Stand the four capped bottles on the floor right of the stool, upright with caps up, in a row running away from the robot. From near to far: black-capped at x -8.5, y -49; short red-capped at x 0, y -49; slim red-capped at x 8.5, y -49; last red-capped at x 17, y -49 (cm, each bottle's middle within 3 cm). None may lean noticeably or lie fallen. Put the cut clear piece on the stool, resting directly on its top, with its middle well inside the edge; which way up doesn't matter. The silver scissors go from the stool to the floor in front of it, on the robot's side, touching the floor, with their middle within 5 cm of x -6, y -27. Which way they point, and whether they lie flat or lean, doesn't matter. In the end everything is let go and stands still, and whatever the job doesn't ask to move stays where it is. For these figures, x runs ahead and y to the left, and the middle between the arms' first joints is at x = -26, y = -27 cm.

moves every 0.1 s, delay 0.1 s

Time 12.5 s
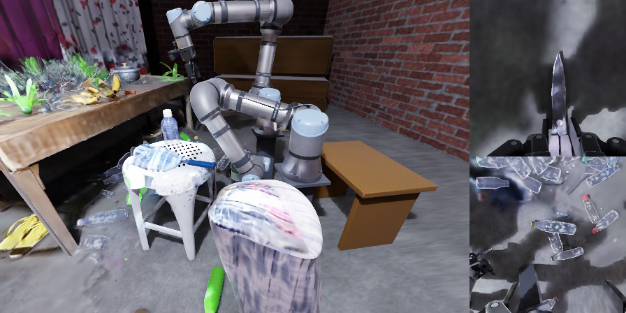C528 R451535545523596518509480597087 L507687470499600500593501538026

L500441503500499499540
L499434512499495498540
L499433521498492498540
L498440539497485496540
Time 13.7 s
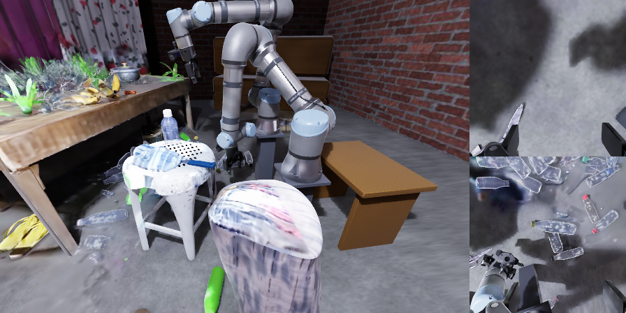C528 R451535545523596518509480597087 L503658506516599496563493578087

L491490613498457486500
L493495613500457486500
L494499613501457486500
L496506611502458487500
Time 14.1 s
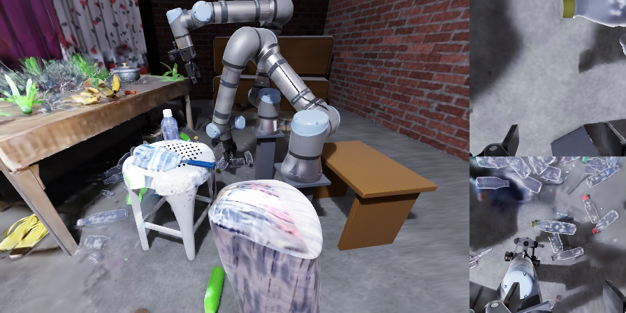C528 R451535545523596518509480597087 L500655537528596504526488596087

L498511608503460487500
L503521595503466489500
L507530582503471491500
L512537562502480493500
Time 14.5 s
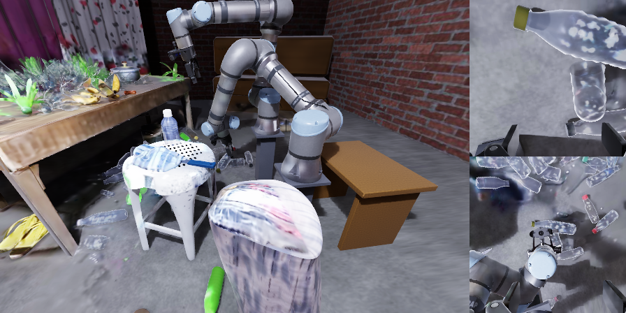C528 R451535545523596518509480597087 L499658559533593515496485599087

L514541546502486495500
L515539531501492497500
L514536521501495498500
L511526513
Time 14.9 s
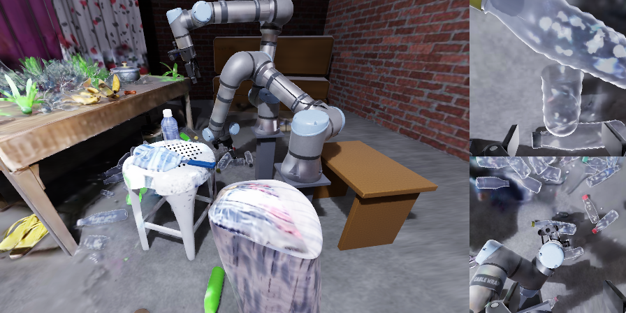C528 R451535545523596518509480597087 L502667571535591522482484597087

L508517507
L505510504
L503505502
L502502501
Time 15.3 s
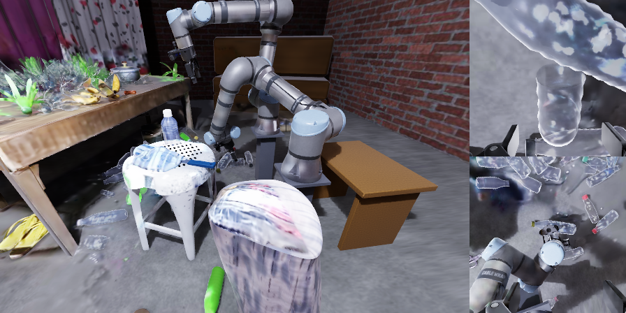C528 R451535545523596518509480597087 L504672574535591523480484597087

hold
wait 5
L497502501500501501500
L494505502
L493508502500502501495
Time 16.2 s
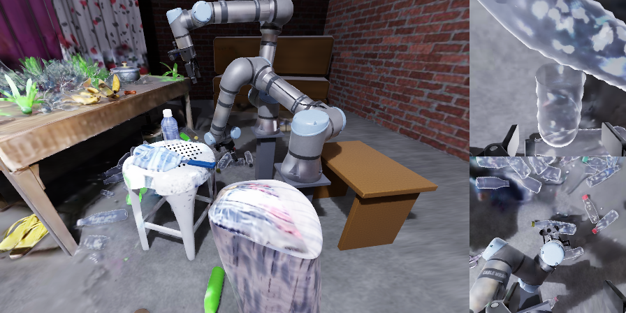C528 R451535545523596518509480597087 L504672574535591523480484597087

L493510502500502501495
L495511502499502501495
L496511502
L498511502
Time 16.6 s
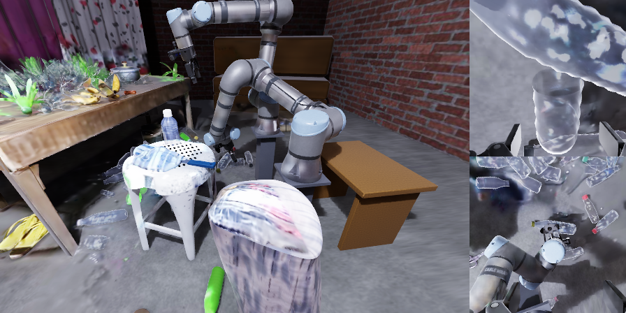C528 R451535545523596518509480597087 L503674575535591522482484597083

L500510502
L501510502
L502510502
L503510502
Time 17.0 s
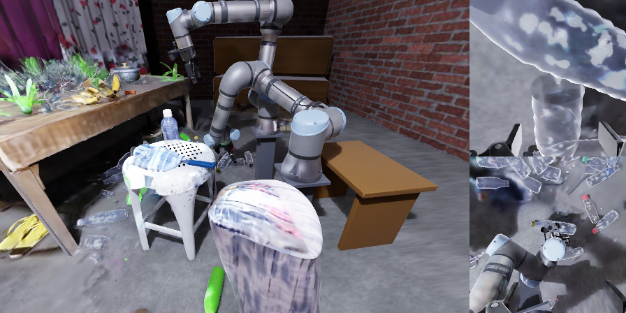C528 R451535545523596518509480597087 L503677575535591521482484597082

L503510502
L503511502
L504511502
L504512503
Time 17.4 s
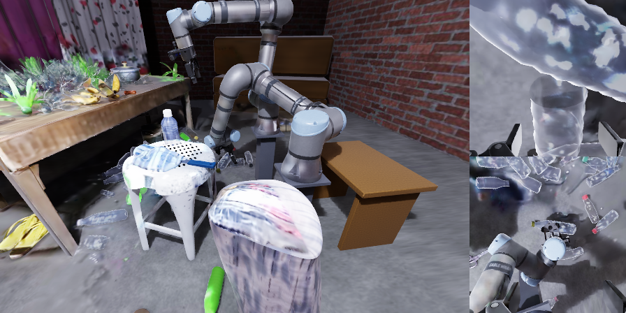C528 R451535545523596518509480597087 L503679576535591521482484597082

L504512503
L504512503
L504512503
L504513503
